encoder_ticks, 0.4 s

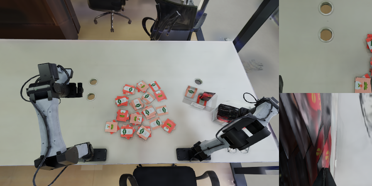R joints -58 99 78 -68 -1 52, 173 -576 104, 3 -1 -100, -94 33 -3, 1. L joints 13 76 98 -84 5 10, 273 356 304, 48 1 -88, 2 -100 0, 98. Camera -88 38 969, 46 -3 -89, -1 -100 2
1393,3172,2939,1273,2040,2642,1,2192,2914,3161,1098,2110,2165,98

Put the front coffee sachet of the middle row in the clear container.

1396,3206,3062,1162,2043,2646,0,2192,2914,3161,1098,2110,2165,98
